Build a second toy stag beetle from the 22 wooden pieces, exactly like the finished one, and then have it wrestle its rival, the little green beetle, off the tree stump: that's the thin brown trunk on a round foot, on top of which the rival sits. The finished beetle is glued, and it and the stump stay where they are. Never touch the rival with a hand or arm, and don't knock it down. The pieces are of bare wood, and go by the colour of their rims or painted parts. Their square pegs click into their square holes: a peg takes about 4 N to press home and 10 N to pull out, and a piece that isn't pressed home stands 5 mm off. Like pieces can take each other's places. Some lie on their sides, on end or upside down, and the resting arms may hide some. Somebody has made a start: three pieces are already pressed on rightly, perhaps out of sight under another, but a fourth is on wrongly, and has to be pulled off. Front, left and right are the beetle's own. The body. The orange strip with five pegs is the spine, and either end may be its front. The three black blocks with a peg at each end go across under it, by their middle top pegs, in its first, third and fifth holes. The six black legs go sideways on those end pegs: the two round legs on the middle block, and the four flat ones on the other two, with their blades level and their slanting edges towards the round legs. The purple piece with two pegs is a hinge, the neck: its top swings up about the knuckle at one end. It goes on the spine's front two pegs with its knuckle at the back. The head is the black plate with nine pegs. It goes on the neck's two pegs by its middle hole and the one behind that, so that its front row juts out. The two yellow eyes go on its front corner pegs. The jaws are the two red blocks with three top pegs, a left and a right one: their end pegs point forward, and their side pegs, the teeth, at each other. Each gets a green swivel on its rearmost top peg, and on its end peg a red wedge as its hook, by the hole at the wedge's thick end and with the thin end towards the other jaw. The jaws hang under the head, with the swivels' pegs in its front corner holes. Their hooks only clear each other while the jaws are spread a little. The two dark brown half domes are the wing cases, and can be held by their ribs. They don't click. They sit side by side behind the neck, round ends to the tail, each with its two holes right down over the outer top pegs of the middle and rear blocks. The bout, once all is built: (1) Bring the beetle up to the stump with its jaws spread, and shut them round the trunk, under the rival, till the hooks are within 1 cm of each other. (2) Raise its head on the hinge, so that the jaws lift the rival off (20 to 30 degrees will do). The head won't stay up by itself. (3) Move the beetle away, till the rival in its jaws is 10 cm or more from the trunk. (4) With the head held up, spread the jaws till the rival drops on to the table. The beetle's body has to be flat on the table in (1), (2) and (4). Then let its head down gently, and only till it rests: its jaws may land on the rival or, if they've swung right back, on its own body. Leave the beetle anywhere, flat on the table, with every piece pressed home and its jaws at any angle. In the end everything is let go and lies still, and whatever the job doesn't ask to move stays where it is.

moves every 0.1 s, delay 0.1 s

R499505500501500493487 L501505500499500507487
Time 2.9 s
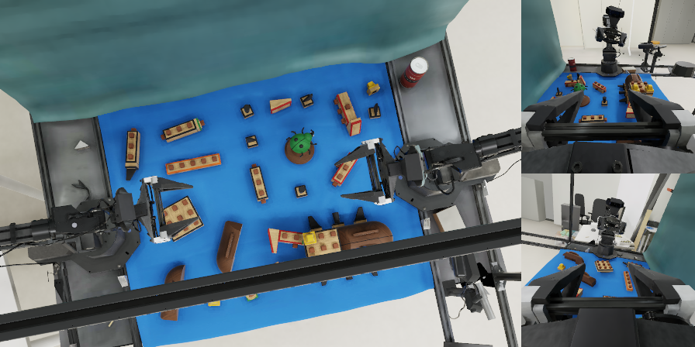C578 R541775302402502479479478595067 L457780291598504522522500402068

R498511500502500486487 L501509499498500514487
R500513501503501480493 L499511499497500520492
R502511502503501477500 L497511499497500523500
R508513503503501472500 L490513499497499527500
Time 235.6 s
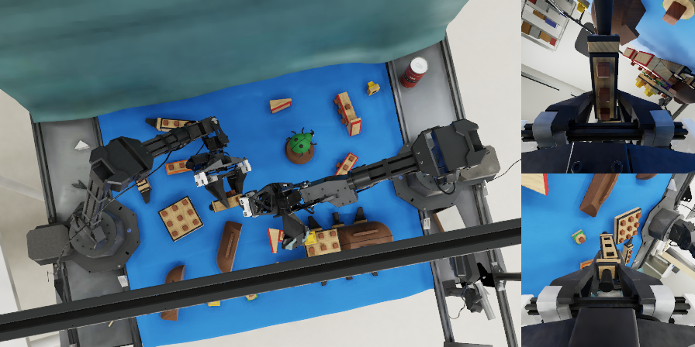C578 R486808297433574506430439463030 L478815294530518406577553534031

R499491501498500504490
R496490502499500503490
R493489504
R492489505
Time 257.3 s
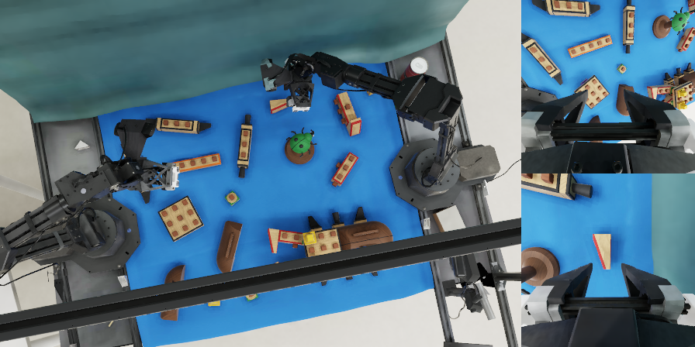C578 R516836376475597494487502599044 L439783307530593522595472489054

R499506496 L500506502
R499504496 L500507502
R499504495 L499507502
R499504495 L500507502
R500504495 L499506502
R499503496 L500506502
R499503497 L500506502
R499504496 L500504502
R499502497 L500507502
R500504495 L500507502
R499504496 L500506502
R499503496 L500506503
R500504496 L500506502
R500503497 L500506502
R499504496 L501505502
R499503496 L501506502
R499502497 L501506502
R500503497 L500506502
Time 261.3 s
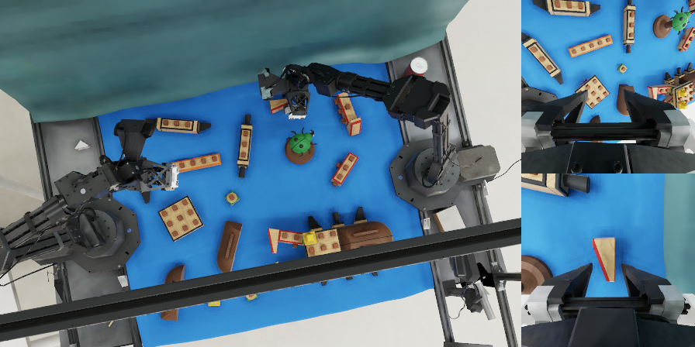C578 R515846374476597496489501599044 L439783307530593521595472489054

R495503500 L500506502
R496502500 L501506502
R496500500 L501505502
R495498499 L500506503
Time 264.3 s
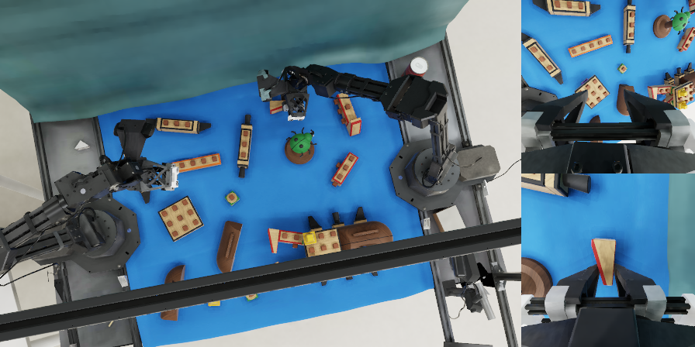C578 R514847374476597496489501599018 L439783307530593521595472489054

R497498501501500501482 L500506502
R497498500501500501482 L501506502
R497498500 L500506502
R498499500 L500506502
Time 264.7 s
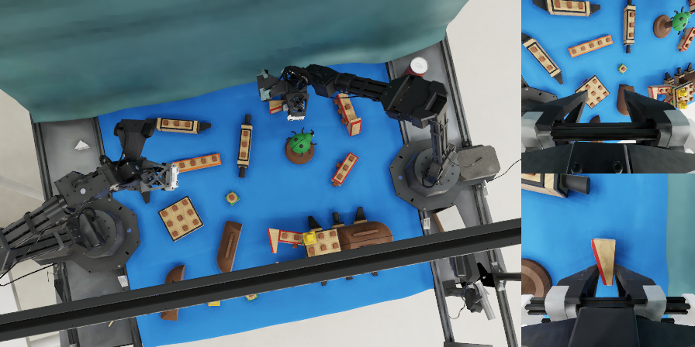C578 R514847374475597496489501599018 L439783307530593521595472489054

L501506502
L501506502
L501506502
L500506502
L501505502
R499499499 L501506502
R500499501 L501506502
L500506502
L500506502
L501506503
L500506502
L501506502
L501506502
L500506503
L501506502
L500506503
L500506502
L500507502
L501506502
L501506502
L500506503
L500506502
L501505502
R500488500 L501506502
R499478500 L500506503
R497460502 L500506502
R496447503501499502490 L501505502
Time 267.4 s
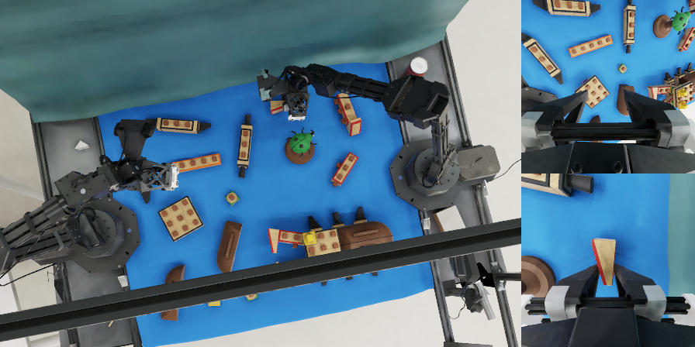C578 R514844373477597495489502599018 L439783307530593521595472489054

R484445486497506508490 L501506503
R473447470493512513490 L500506502
R465451453487517517490 L500506502
R462453442484518519490 L501505502
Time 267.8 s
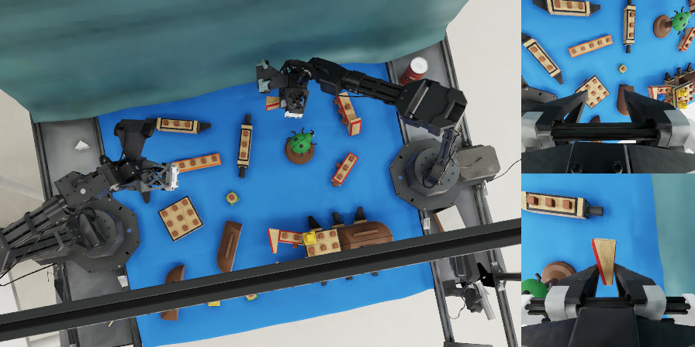C578 R509828367468594492498507600018 L439783307530593521595472489054

R466455437480520518490 L501506502
R470455436478520517490 L500506502
R476456437475520515490 L515502504495495496500
R479455437473519514490 L530498505491490490500
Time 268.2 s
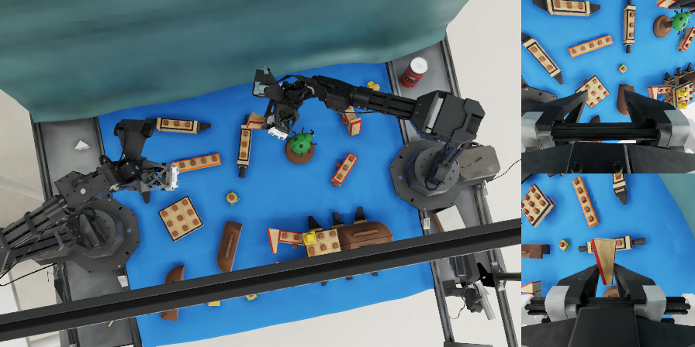C578 R497812345446582481518533593018 L439783306530593521595471489054

R485458443473517512490 L545493510486485484500
R489460448474516510490 L555489513483482480500
R494465456476513508490 L558488518480479478500
R496469463479512507490 L560487520479478477500
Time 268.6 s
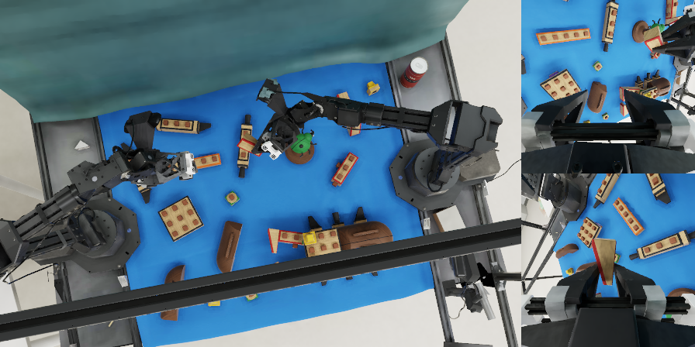C578 R492797325431566469529563572018 L454780309545588513587453513054

R498475469482509505490 L555488523480479479500
R499480474484507503490 L550490524482480481500
R500488486490504502490 L541498521487485486500
R499496495496503501490 L536509516492491491500
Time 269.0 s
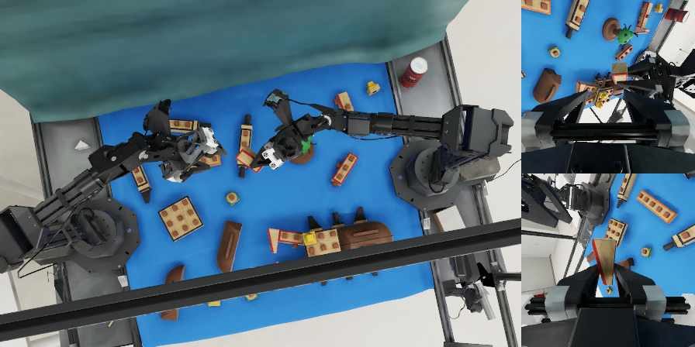C578 R492788314425555463531579553018 L472776315563577507567441545054

L528515512496495495500
L523517507498498497500
L515511503
L508509500
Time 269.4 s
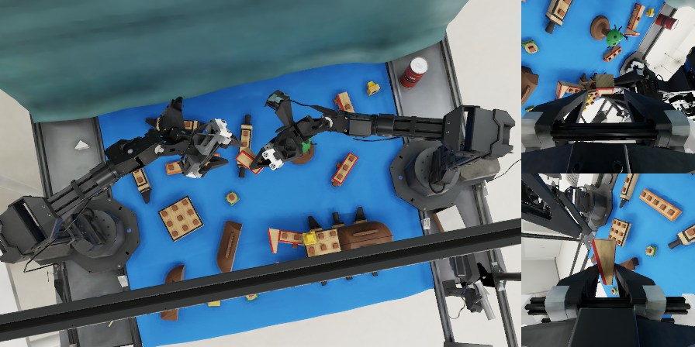C578 R491787313424554464532580551018 L480779319568573508559439552054

L503506500
L502506500
L502506500
L502507500
L502506501
L502506500
L502505500
L502506500
L502506500
L501507500
L502505500
L502505500
L501506500
L502506500
L502506500
L501505500
L501505500
L502506500
L502505499
L502505500
L502505500
L501507500
L501506500
L501508498498502501500
L501510496496503501500
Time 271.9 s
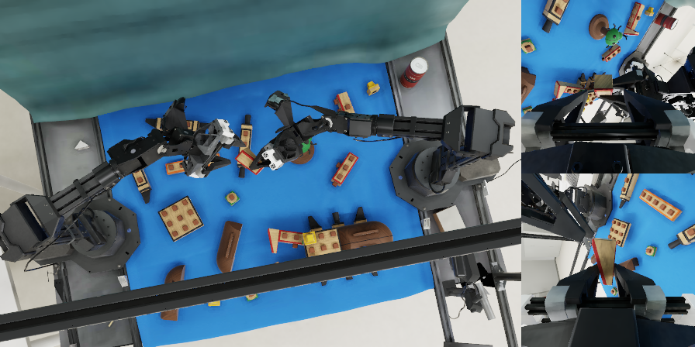C578 R491787313424554464532580551018 L481780319568573508559439552054

L500513495495504502500
L499513497495503502500
L502511500497501501500
L504511501
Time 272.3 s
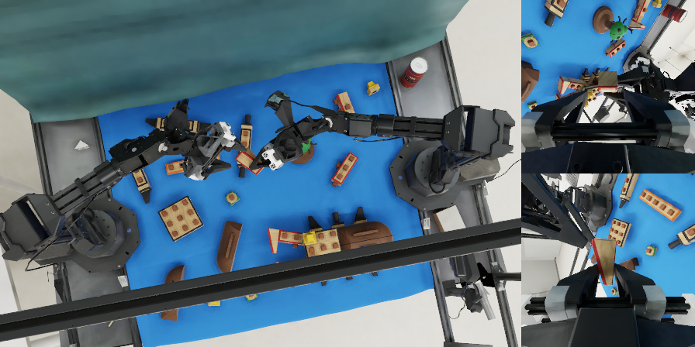C578 R491787313424554464532580551018 L482781317568573502561441552054

L505510502
L506510501
L507511500
L506511500
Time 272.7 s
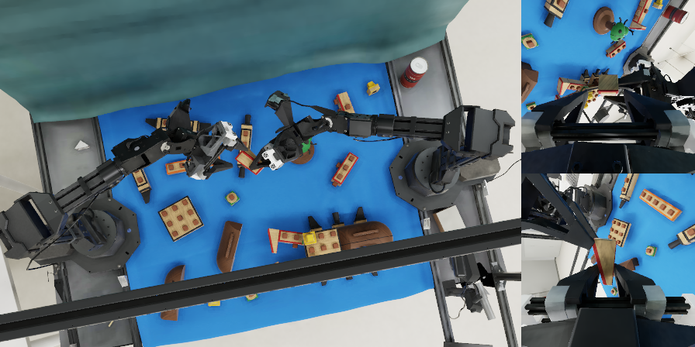C578 R491787313424554464532580551018 L483783318568573502561441553054

L506510500
L506511500
L505510500
L506510500
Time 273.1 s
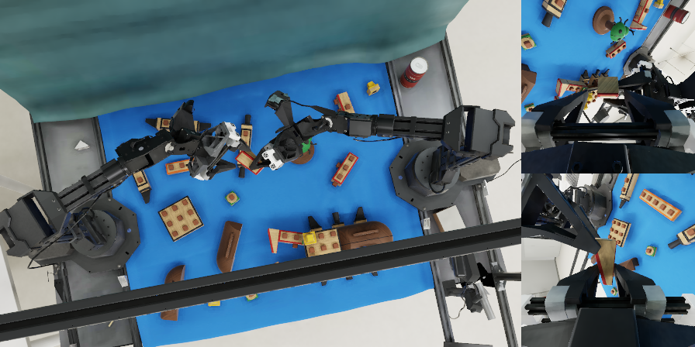C578 R491787313424554464532580551018 L484784318568573502561441553054

L506512499
L505509500
L505510499
L504509500
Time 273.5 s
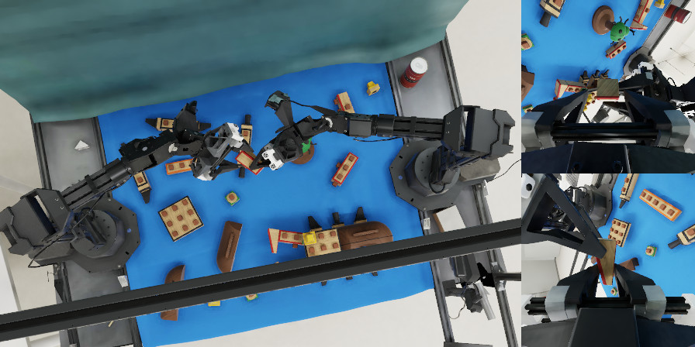C578 R491787313424554464532580551018 L486786318568573502561441553054

L503508501
L502506499
L501506500
L501506500
L501506500
L501506500
L501504499
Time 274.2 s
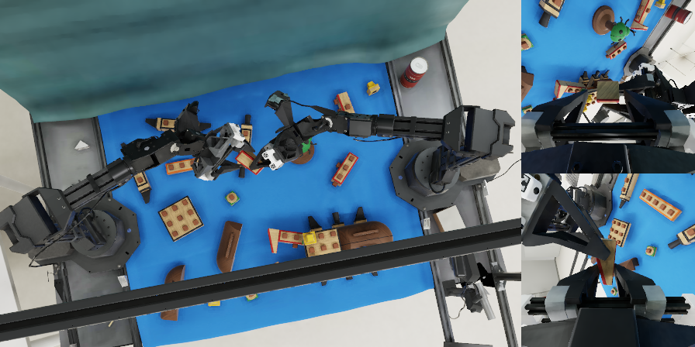C578 R491787313424554464532580551018 L487787318568573502561441553054

L500504499
L501504498
L501504499
L501504499
L501504500
L501504500
L501504500
L501503499
L501502499
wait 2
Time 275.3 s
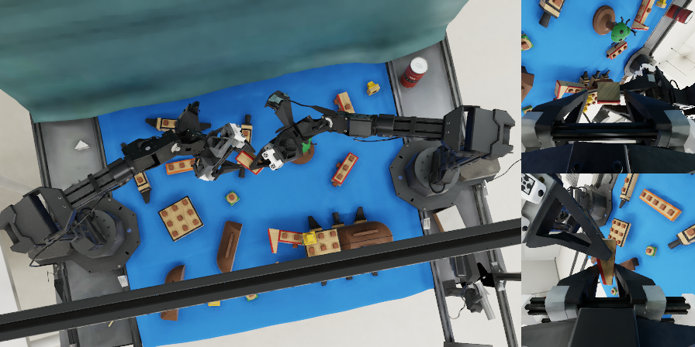C578 R491787313424554464532580551018 L487788318568573502562442553054

L500503499
L500502499
hold
L499502500
L499502501
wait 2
L500501500500500500460
L500500500500500499460
L500500500501501499460
R500499502 L498502500500500501470
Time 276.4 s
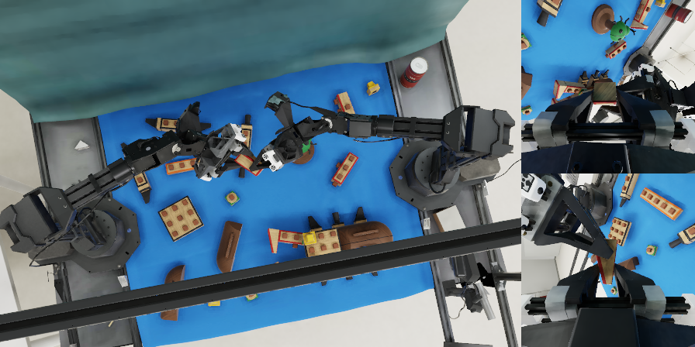C578 R491788312424554463532580551018 L487787318569573502561441553031

R500499502 L498502500500501501470
R500500502 L498502500500501501470
L498502499
R500499502 L498502500
R500499502
hold
L499501499
R500499502
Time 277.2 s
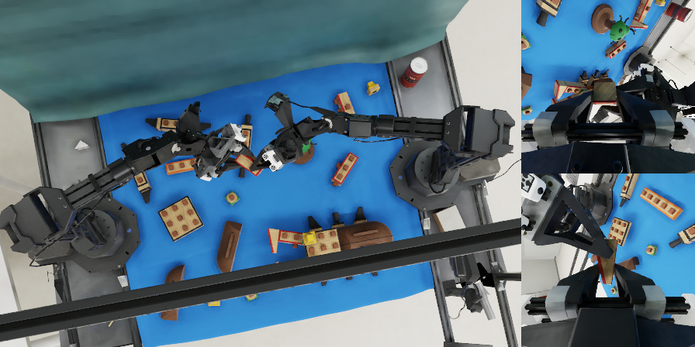C578 R491788312424554463532580551017 L487787318569572501561441553031

hold
R500497501 L498501499
L498502499
R500499502 L498502500
L499502499
hold
R500498501
L499502499
R500499502
R500499502 L498502499
R500499502
R500502501 L499504501
R500507499499499500490 L499506502499501502490
R500506499 L499505501
R500504499 L499504502
R500502501500500500526 L499503501
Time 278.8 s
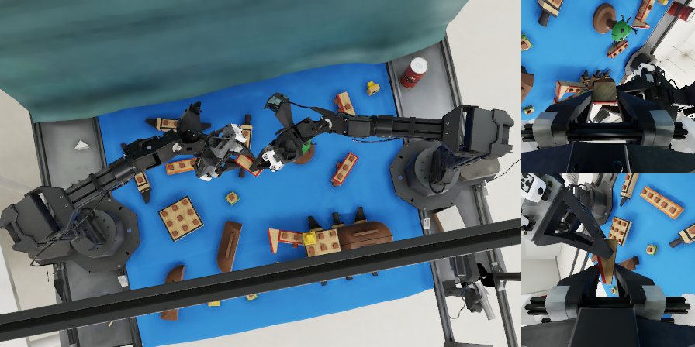C578 R491788312424553463531580550017 L487788318568573500562442552031

R500501501500500500526 L499502503
R500502501500500500521 L499502502
L500499502
R500502499 L500498503
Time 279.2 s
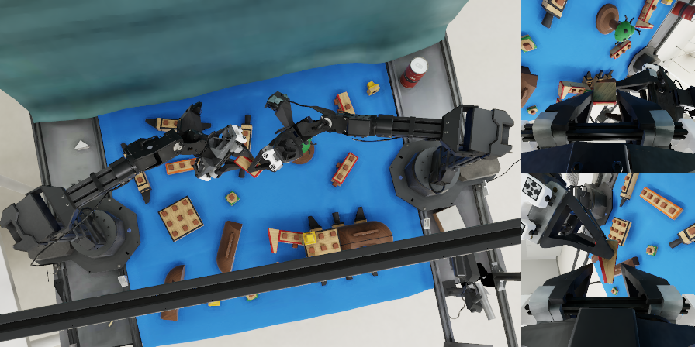C578 R491788313424553463532581550042 L487790317567574499564443552031

R500502498 L500499502
R500503499 L501497503
R501503498 L500498503
R501503499 L500499503
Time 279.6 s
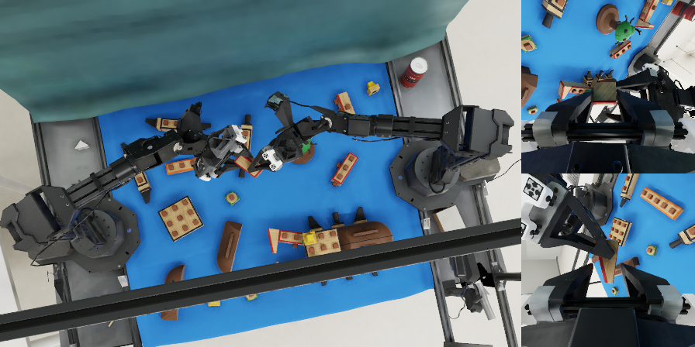C578 R491788313424553463531581550042 L487790317567574499564443552031

R501502498 L500498503
R500502498 L501498502
R500502499 L500498503
R500502499 L500499503
R500502498 L501498502
R500501497 L501497502
R508493502 L501498502
R516485505 L501498503
R528482509505497500500 L500498503
R535485509509494499500 L501497502
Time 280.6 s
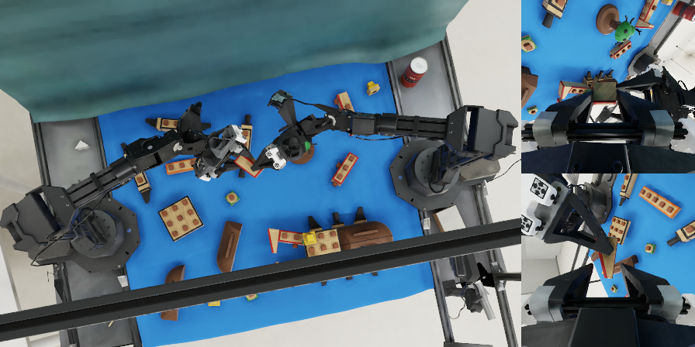C578 R495786314424553463531580551042 L487790317567574499564443552031

R539506505519484497500 L500497502
R542526500526477495500 L500497502
R544539499531471493513 L500498503
R546542500532468492513 L500498503
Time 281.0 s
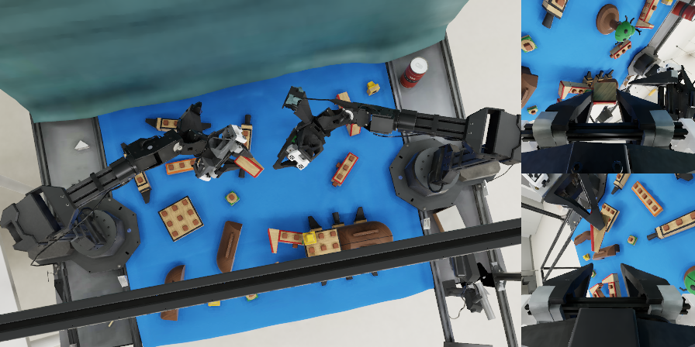C578 R508790316434565463520564574044 L487790317567574499564443552031

R548542503531466491508 L501497502
R550542507530466491500 L500498502
R552540510529465489500 L501497503
R553538512527464489500 L501497502
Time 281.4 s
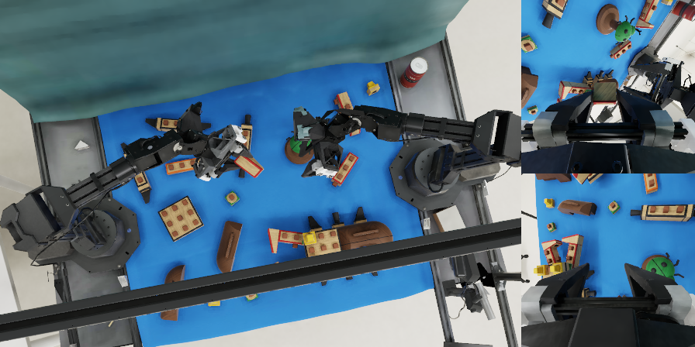C578 R525804318455584469487529595055 L487790317567574499564443552031

R554536515525463487500 L501498503
R556536516524462485500 L501497503
R555533519522463484500 L501498502
R555531521521463483500 L500497503
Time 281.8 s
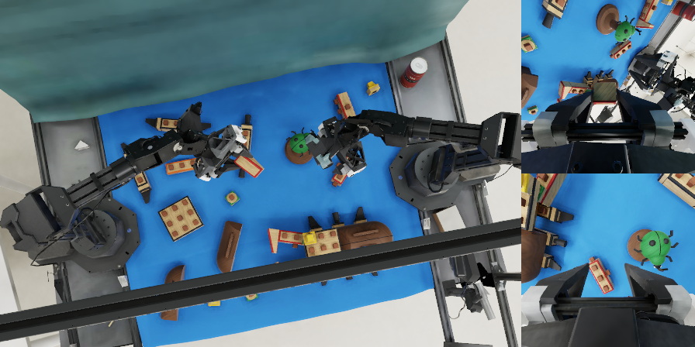C578 R544816324479596483446503584055 L487790317567574499564443552031

R550532519517467483500 L500497503
R544534517514471484500 L500498501
R528541509508482489500 L501498503
R514545503503492494500 L501498502
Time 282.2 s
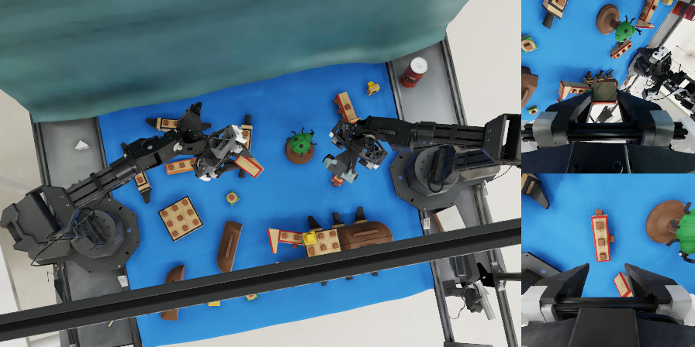C578 R560827332499600499419499559055 L487790317567574499564443552031

R506541499501497497500 L501498502
R505536498500498497500 L501497503
R505523498 L500497502
R505514498 L500497504
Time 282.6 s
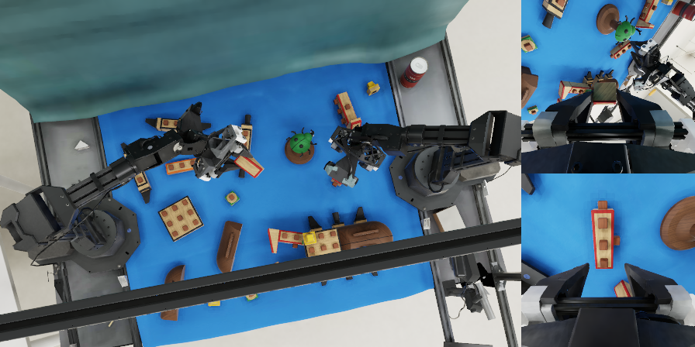C578 R561838333500600502417499555055 L487790317567574499564443552031

R505507497 L501497503
R505506497 L501497503
R505505498 L500497503
R505506497 L501498502
R505505497 L501498503
R504505497 L500498503
R504505497 L501498503
R505505497 L501497502
R505505496 L500498503
R505506496 L501498502
R505505497 L501498502
R505506497 L501498502
R506506497 L500498502
R505505497 L501497502
R505505497 L501497502
R505505497 L500498502
R505505497 L501499502
R505505498 L501498502
R505505497 L501498502
R504505497 L501497502
R504505497 L501497502
R505505497 L500498503
R505505497 L501498502
R506506496499501497500 L500497503
R509508495498502496500 L500498502
R510509494498502496500 L500498503
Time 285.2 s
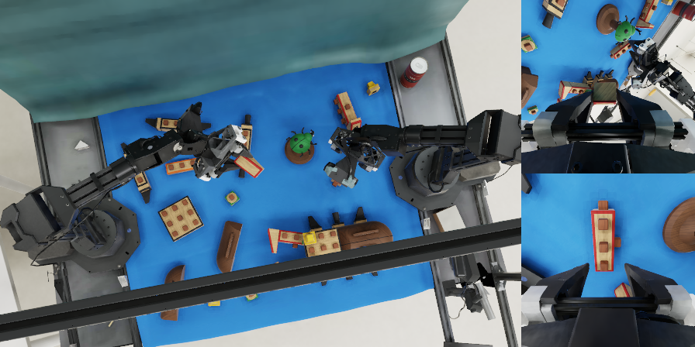C578 R561840333501600501416500555055 L487790317567574499564443552031

R508511495499501497500 L501496503
R507513497499501497500 L501497502
R505512497499500497500 L500499503
R505512497499500497500 L501497502
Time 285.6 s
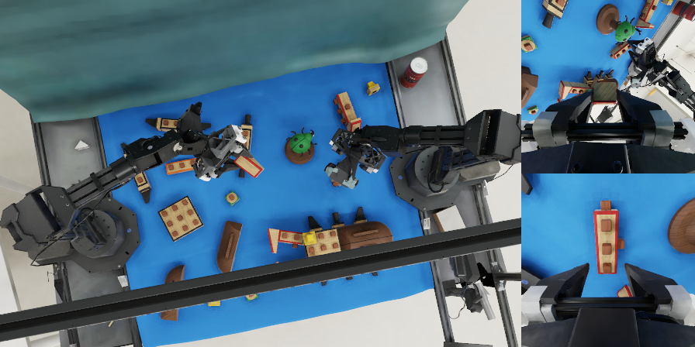C578 R562842332501600501417500556055 L487790317567574499564443552031

R505513497499500497500 L501497502
R506513497499500497500 L500498503
R505512498 L501497502
R505512498 L501498502
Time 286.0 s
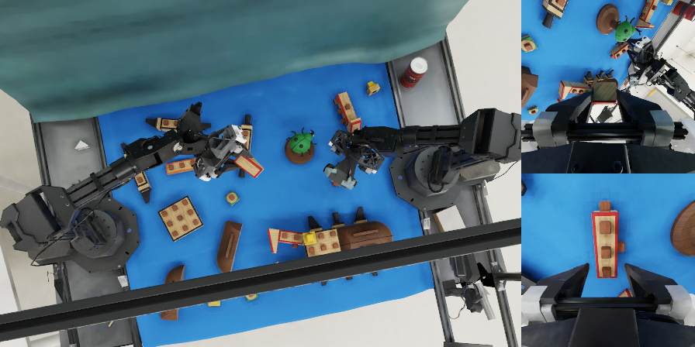C578 R562844332501600500417501556055 L487790317567574499564443552031

R505512498 L500498503
R505512498 L501498502
R505513497 L501498503
R506512497 L500498503
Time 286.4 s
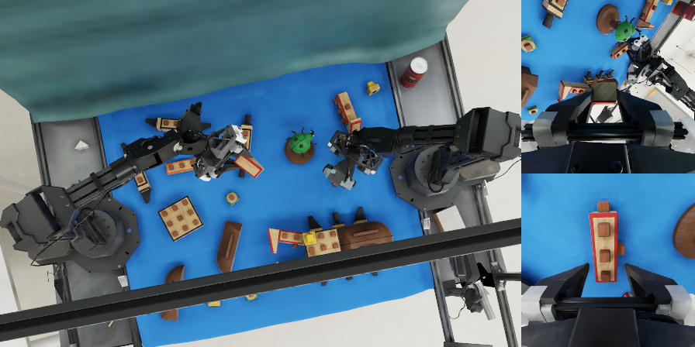C578 R562847332501600500417501556055 L487790317567574499564443552031

R507511497 L500497503
R507509498 L501498503
R506508497 L501498502
R506507497 L500497503
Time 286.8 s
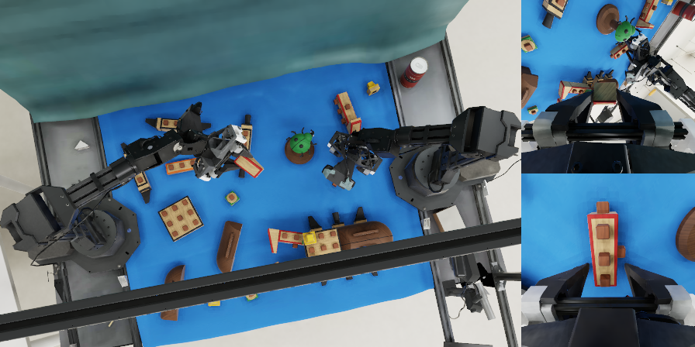C578 R562849332501600500417501556055 L487790317567574499564443552031

R506506497 L501497502
R506505497 L501497503
R506505497 L500497503
R506505497 L501497503
R506505497 L501499502
R506505497 L501498502
R507505497 L500498502
R506505497 L501498503
R507505497500499497500 L501497503
R507505497 L500498503
R507505497 L500498502
R507505497 L500498503
R507505497 L501498502
R506505497 L500498503
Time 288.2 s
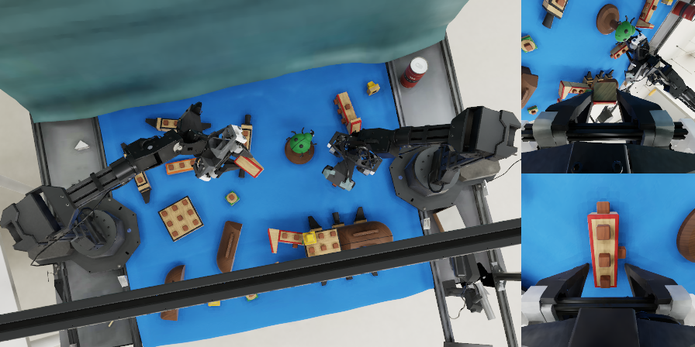C578 R562849332501600500417500556055 L487790317567574499564443552031

R506504497 L501498502
R507505497 L501498502
R506504497 L501497502
R507505497500500497500 L500498502
R506504497 L501497502
R506504497 L500497503
R506504497 L500498503
R507505497499500497500 L500498502
R505504498 L500498503
R506504497499500497460 L501497502
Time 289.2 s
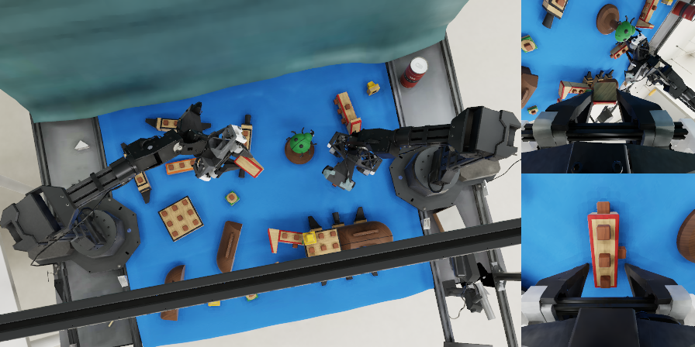C578 R562849332501600501417500556055 L487790317567574499564443552031

R507505497499500497460 L501497502
R506504497500499497460 L501498502
R506504498500500497469 L500496502
R506505497500500497469 L500498503
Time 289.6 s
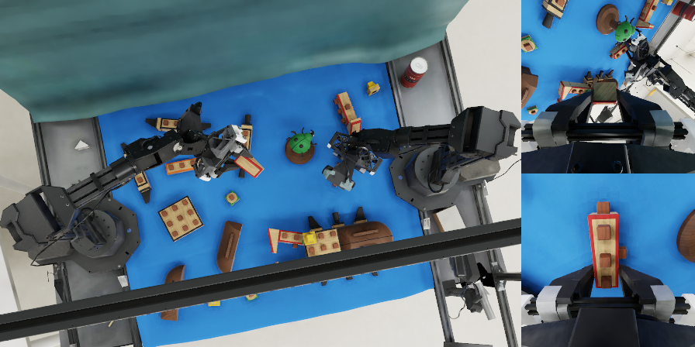C578 R562849332501600500417500556031 L487790317567574499564443552031

R506504498499500498469 L500498503
R507505497499500497490 L501498502
R506504498 L500498502
R506504498 L501498503
R506504498 L501498502
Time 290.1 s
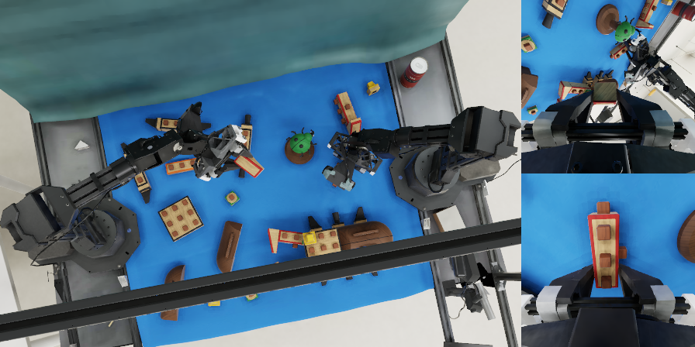C578 R562849332501600500417501556031 L487790317567574499564443552031

R505504498 L500497502
R506504498 L501498502
R505504498 L500497501
R506504498 L500498502
R505504498 L501498501
R506504498 L500499502
R505504498 L500498502
R505504498
R505504498 L501498502
R505504498 L500498501
R505504498 L500498502
R506504498 L500498502
R506505498 L501498501
R506505498 L500498501
R506504498 L501497502
R507505498
R506504498 L501498502
R506504498
R506504498 L501498501
R506504498 L500498501
R506504497 L501498501
R504494498 L504498496507507501490
R504485498 L509498490513515503490
R499472494499501500490 L514497482520524505490
R492464491498503503490 L517497475523530507490
R478463474493509509490 L517496474526533507490
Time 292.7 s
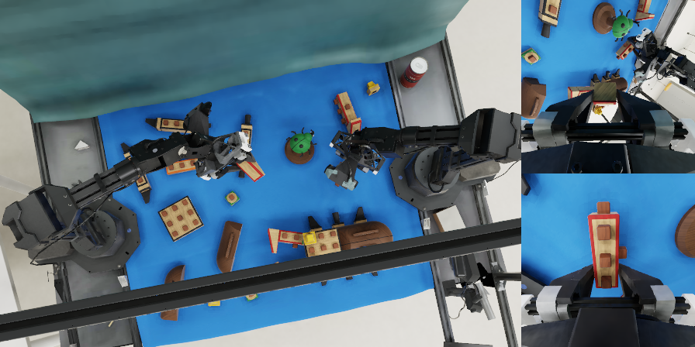C578 R563843331501600499417501556031 L489790314563577499574440529031

R469467457488514512490 L517496474528535507490
R464466443484516514490 L517494474529536507490
R465465436481516514490 L517493474529537506490
R469461434478516513490 L517492475529537506490
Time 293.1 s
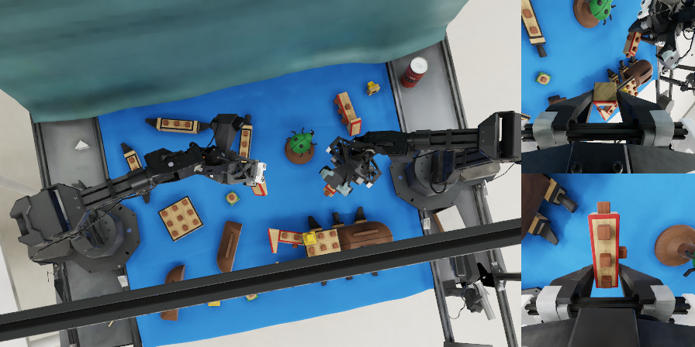C578 R554831316486598486428500569031 L494790305556583500581446475031

R473459432476515511490 L517492475529536506490
R478455433475514509490 L517490476530536506490
R483455434474513506490 L516488474530537506490
R489456441475511505490 L516488474530536506490
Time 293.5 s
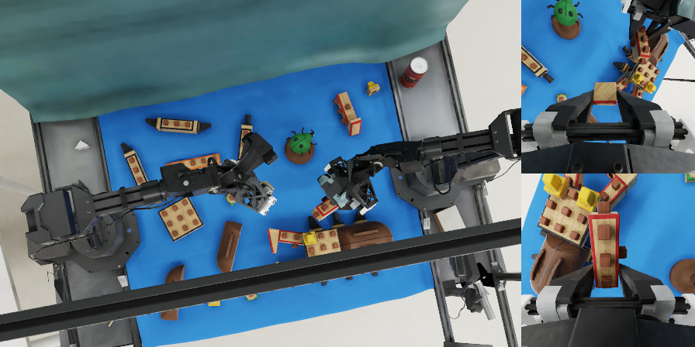C578 R546818294470588464442513580031 L499789297549587506561470427031

R493458446476510503490 L516486475530535505490
R496462454478508501490 L516484474530535505490
R498465460481506500490 L515483474530535505490
R499470467484504500490 L515482473530534505490
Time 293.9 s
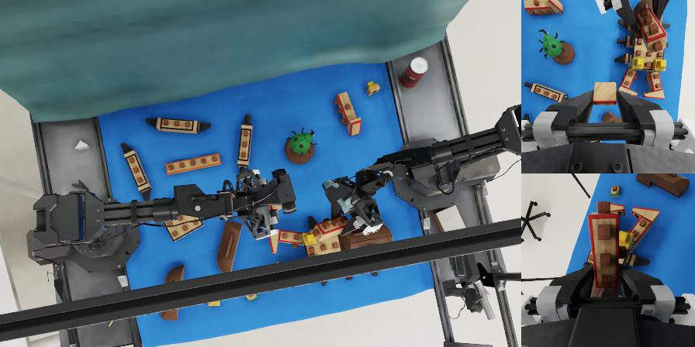C578 R545805276463575445450534580031 L504786289547587515522505403031

R500475472487503500490 L516480473531534505490
R498483482492502500490 L515478471531533505490
R497488490496501500490 L515477471530531504490
R496492495 L513477472528528504490
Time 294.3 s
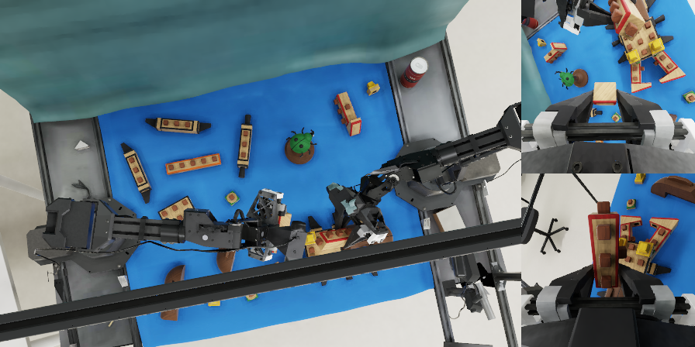C578 R546799269462568438453544577031 L509781280548583527478541411031

R497495495 L513477474526526503490
R497495496 L517486483519518501490
R497495496 L522496489512511500490
R497495495 L524502498506505499490
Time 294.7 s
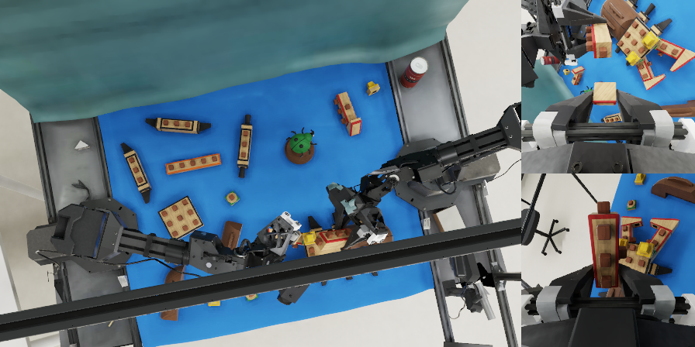C578 R546798269462568437454544577031 L514777272552578534452560436031

R498496496 L523504501503502498490
R497497497 L514500501501500497490
R497496496 L507495502501500497490
R498496496 L503491502500499497490
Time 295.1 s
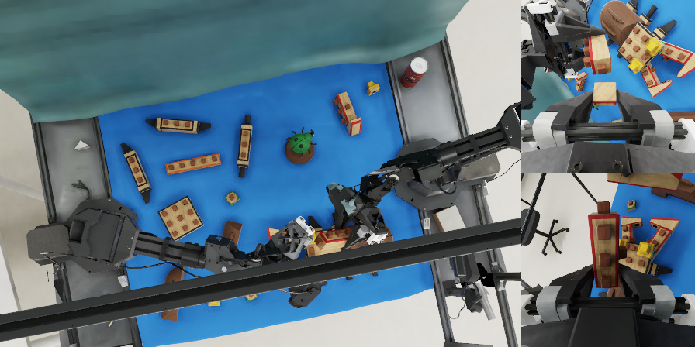C578 R546798269461568437454544577031 L520781272553577535449562440031

R498496496 L502491503
R497496496 L502490503500499497490
R498497496 L500491503
R497496496 L501490503
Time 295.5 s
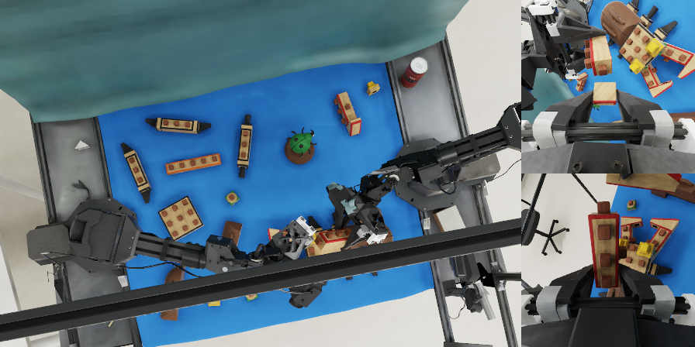C578 R546798269461568437454544577031 L521781272553577535449562440031

R497496496 L501491504
R498496496 L501491502
R497495496 L501492502
R497496496 L501490502
R498497496 L501491502
R498497496 L501491502
R498496496 L500492503
R497497496 L501491502
R498497496 L501490502
R497495496 L501490502
R497496496 L501490503500499497490
R498496496 L501491502
R498497496 L501491502
R498496496 L500491502
R497496496 L501490502
R498496496 L501491503
R497495496 L500490502
R498496496 L500490502
R498496496 L502489498
R497496496 L503489497499498498490
R497495496 L504489496
R498496496 L505488495499498499490
R498497496 L506489494499497499490
